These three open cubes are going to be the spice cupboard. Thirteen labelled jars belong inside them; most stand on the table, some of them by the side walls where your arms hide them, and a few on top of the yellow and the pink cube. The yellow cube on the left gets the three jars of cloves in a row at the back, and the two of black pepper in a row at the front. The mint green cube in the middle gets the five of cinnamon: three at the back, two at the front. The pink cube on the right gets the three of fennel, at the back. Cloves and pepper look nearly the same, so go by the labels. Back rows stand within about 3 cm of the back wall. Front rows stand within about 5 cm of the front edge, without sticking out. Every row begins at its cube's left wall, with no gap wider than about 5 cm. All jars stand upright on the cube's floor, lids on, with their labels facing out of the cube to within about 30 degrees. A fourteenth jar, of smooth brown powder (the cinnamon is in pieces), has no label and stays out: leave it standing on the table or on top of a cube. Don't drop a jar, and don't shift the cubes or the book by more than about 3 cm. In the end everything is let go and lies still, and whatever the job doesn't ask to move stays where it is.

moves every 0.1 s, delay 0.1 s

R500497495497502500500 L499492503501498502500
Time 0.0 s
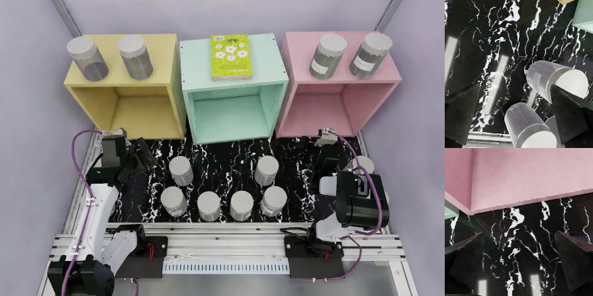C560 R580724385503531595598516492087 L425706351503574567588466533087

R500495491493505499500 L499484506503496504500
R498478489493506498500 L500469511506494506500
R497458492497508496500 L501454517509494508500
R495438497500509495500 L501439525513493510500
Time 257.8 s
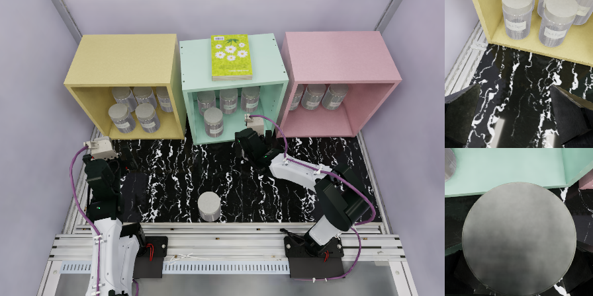C560 R523718380495558582599495509081 L402694356475525593597500526086

R486472513508469507490
R485471513509470507490
R485471513509472507490
R485470512509474507490
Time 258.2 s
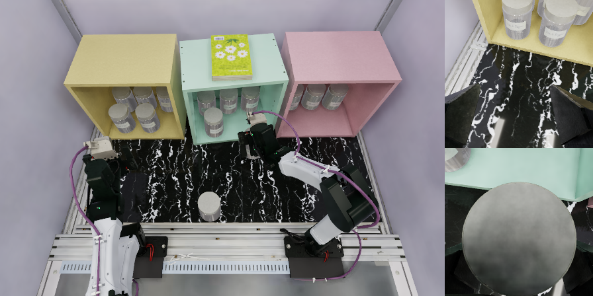C560 R524718383476559577595498532081 L402694356475525593597500526086

R485469513508475507490
R485468515508476506490
R485465519509479506490
R483463522510481506490
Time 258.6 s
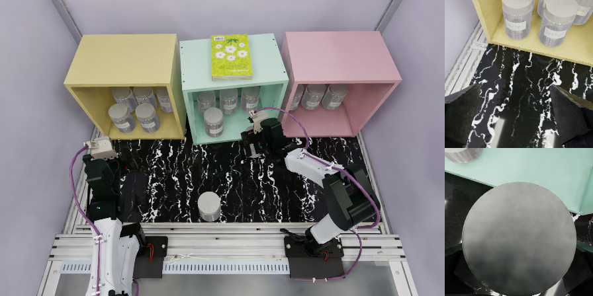C560 R525717384462560571588500547081 L402694356475525593597500526086

R481468527509484506490
R481475528508486505490
R483479528507489505490
R485479523508491505490
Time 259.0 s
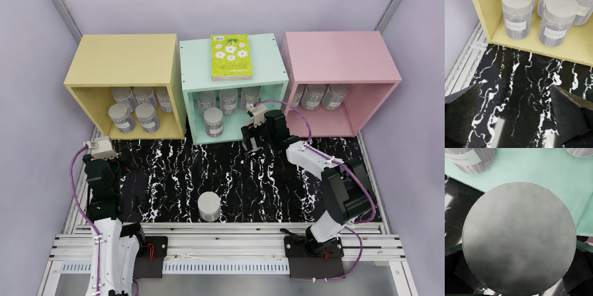C560 R523716390454558567583501556081 L402694356475525593597500526086

R486477520508493505490
R486476519508494505490
R486475521509495505490
R487476522509496505490
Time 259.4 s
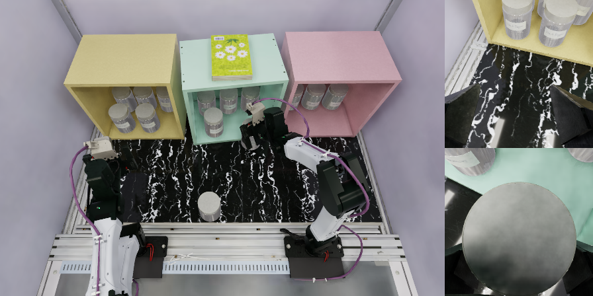C560 R521717393453559566582501558081 L402694356475525593597500526086

R488477521508497505490
R488476522509497505490
R488473521509497506490
R489472518509497506490
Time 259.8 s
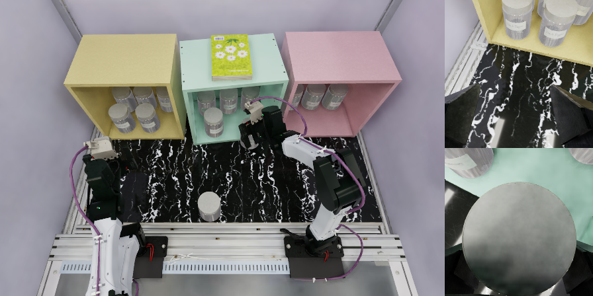C560 R521719394453560565582502558081 L402694356475525593597500526086

R490471517510497506490
R490470516510497506490
R489470516510497506490
R489470516510497506490
